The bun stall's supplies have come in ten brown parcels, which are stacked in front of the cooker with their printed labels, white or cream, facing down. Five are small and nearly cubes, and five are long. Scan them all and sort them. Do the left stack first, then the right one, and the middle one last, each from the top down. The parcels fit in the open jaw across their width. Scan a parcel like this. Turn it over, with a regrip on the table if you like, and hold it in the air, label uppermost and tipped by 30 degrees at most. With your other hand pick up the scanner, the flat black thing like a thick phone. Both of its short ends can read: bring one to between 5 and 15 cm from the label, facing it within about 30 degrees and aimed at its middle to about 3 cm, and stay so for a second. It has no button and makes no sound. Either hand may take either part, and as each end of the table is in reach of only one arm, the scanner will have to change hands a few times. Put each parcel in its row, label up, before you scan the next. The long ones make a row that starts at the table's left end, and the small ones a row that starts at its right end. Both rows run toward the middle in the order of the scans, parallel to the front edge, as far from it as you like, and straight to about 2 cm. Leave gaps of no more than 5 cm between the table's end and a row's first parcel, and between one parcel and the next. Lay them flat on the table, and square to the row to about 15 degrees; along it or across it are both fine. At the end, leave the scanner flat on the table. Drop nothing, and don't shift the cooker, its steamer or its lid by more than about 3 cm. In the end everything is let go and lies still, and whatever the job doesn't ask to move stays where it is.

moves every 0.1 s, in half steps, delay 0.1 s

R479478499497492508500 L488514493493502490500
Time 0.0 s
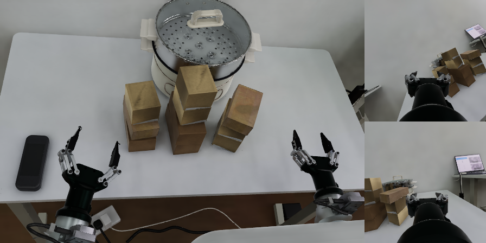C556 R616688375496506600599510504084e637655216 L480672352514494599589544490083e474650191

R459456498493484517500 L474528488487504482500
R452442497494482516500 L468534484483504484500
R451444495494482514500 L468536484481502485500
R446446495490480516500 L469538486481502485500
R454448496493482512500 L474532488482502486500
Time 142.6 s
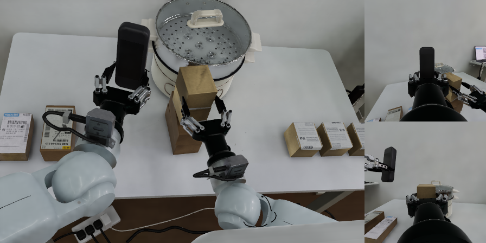C556 R536671386474499597597500526082e638666277 L495646379518517597598500481062e412611253

R494500516
R494500516
R494500516
R494500516
R494500512
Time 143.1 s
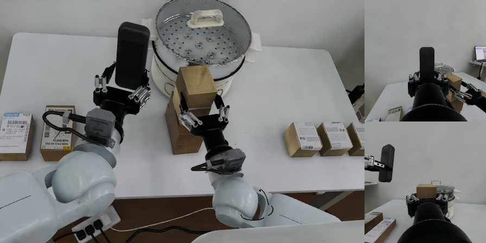C556 R535671390474499597597500526082e637667279 L495646379518517597598500481062e412611253

R496500506
hold
hold
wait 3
R500500500499500498460 L527482505503500501490
R500500500499500498460 L551466509504504500490
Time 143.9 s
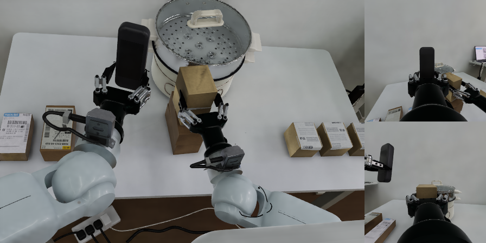C556 R535671391474500597597500526082e636667280 L495646379518517597598500481062e412611253

R500496500500500500460 L567452510507508497490
R502470499502498499460 L571444512507506497490
R505444497501496497460 L584438513510506497490
R518444496504490489460 L585436510509508496490
R527460491506486481490 L571448510507506497490
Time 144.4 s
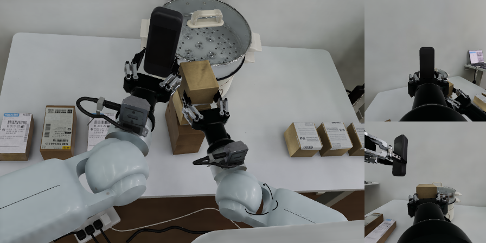C556 R535666390471501596596498529067e639665281 L512635382523512597597500477062e417622264

R534476492505486478490 L560452509508506498490
R534474492505486478490 L562454508508506498490
R537472493507484477490 L561456511505504497490
R537474493506484479490 L561458511505506497490
R538474495506486479490 L560456509506506499490
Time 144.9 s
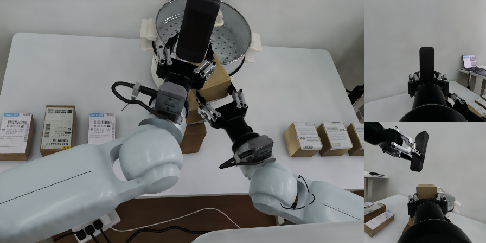C556 R541659387458503591589480542067e655654283 L527624385527507596596499473062e425631277

R537474493507486477490 L558456510506504499490
R535476494507486479490 L557458508505506497490
R526484499505492487490 L536474505
R514492502511498477490 L527480505504502500490
R504496500516498470490 L529480506
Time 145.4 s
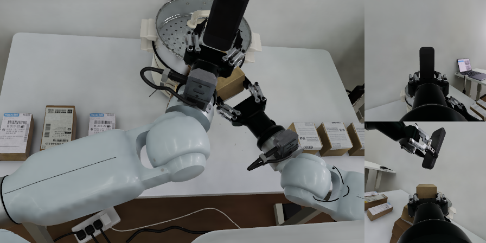C556 R547655386450507586579464549067e667642284 L539616387531503595595499469062e432635288

R499496498516496472490 L530480503
R502498499514498478490 L524482504502502499490
R502496499513498480490e503498501 L519486502
R502500499510498484490 L517490503502502499490
R503500501507500488490 L516488501
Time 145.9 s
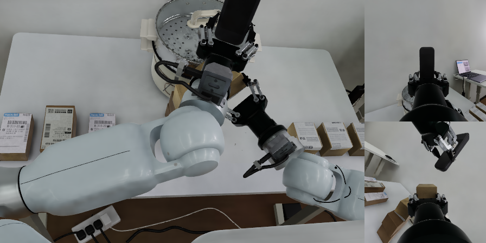C556 R547654386449507586568442545067e668640286 L544612388532501595595500468062e437636293

R503504501506500486490 L516490501
R500500500508500485490 L516488501503502501490
R502498499507500488490 L513490500
R502498499527496456490 L509494500e507508501
R502498499547492419490 L506498499e506510499
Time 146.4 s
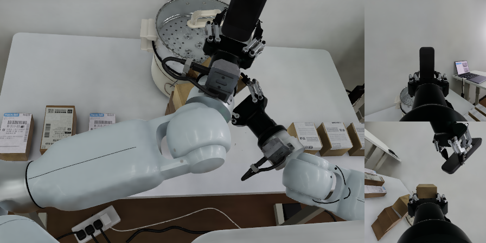C556 R547654386450507586557428539067e668638287 L547610388533500594594500467062e439637295

R501496502554492409490
R502490504556492409490
R502490504556492409490 L502498499
R503486505557492410490e502492504 L502498499
R506492504558494405490
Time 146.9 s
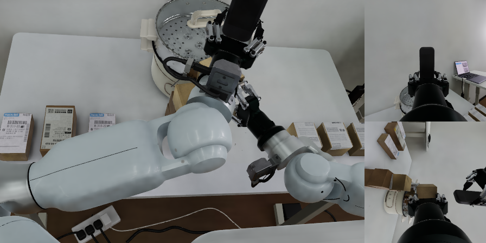C556 R546655386449508585481402498067e670629296 L547610388533500594594500467062e440638295

R505498502560494400490
R504490505565492395490
R503484505567492396490e500490509
R505484506566492397490e500500500
R508492503561494401490
